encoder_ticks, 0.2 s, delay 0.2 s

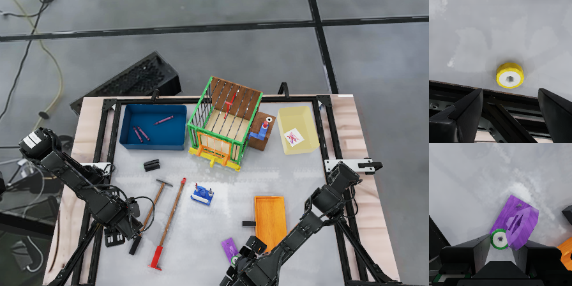R joints 44 136 115 -63 22 -102, -279 -59 37, 20 28 -94, 80 -60 0, 30. L joints -43 81 44 -65 16 -55, -148 372 51, -7 33 -94, -97 -24 -1, 47. Camera -277 -1 1026, 40 1 -92, -1 -100 -1
2544,3596,3355,1329,2300,893,30,1562,2971,2551,1312,2235,1418,47

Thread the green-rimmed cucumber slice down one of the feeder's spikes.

2545,3601,3340,1348,2303,894,0,1562,2971,2551,1312,2235,1418,48
